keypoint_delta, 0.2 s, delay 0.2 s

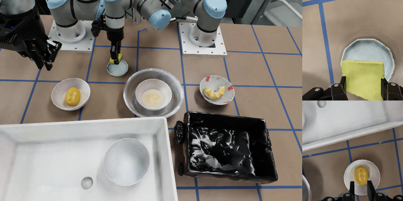R -278 447 365, -5 100 -7, -99 -4 15, 23. L -121 719 642, -1 98 -19, 7 19 98, 48. Camera 798, 5 86 50, 100 -6 0

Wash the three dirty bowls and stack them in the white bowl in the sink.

R500500500504500499496500501 L499496499497493461503508540
